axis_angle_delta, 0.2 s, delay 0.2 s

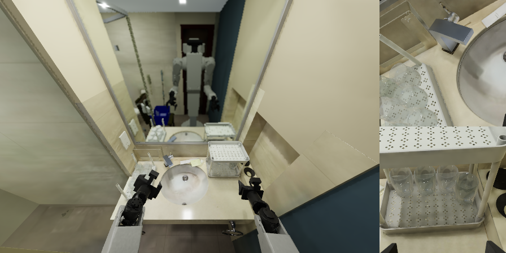R 453 -268 321, 91 -5 -40, -7 -100 -2, 60. L 449 283 365, 83 -1 -56, -28 -87 -40, 89. Base. Camera 153 61 983, 79 1 -61, 0 -100 0

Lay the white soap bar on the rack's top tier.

right position: 2.0 -2.3 -3.2; rotation: -0.11 0.08 -0.99 5.1; gripper: 6.2
left position: -0.9 3.9 -1.5; rotation: -0.73 -0.63 0.27 4.5
base: 0.0 0.0 0.0
